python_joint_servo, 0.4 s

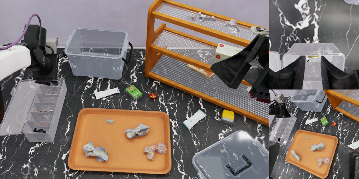R joints 5 47 63 -30 -21 27, 262 -205 362, 88 43 -21, 28 -82 -49, 92. L joints -1 123 93 -28 0 0, 505 294 53, 53 -1 -84, -1 -100 1, 23. Camera -115 -3 734, 65 0 -76, 1 -100 0
right.servo_j([0.084, 0.818, 1.106, -0.520, -0.369, 0.463])
right.gripper.move(0.092)
left.servo_j([-0.023, 2.145, 1.621, -0.489, 0.004, -0.007])
left.gripper.move(0.023)

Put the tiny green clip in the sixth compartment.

left.servo_j([-0.025, 2.131, 1.733, -0.619, -0.006, -0.008])
left.gripper.move(0.022)
